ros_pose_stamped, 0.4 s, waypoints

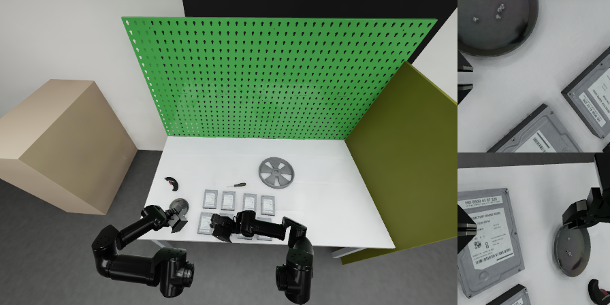R 297 144 78, 21 70 -68, 96 -29 1, 0. L 339 343 65, 27 -24 -93, -65 -76 0, 12. Camera -51 15 1299, 62 3 -79, 4 -100 0
right_pose: {position: {x: 0.2968, y: 0.1442, z: 0.0775}, orientation: {x: -0.735, y: -0.548, z: -0.321, w: 0.236}}
right_gripper: {position: 0.0000}
left_pose: {position: {x: 0.3385, y: 0.3431, z: 0.0653}, orientation: {x: 0.921, y: -0.343, z: 0.171, w: 0.066}}
left_gripper: {position: 0.0120}

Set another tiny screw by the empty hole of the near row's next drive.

right_pose: {position: {x: 0.2981, y: 0.1433, z: 0.0780}, orientation: {x: -0.736, y: -0.547, z: -0.322, w: 0.235}}
left_pose: {position: {x: 0.3807, y: 0.4005, z: 0.0568}, orientation: {x: 0.933, y: -0.317, z: 0.161, w: 0.054}}
left_gripper: {position: 0.0117}
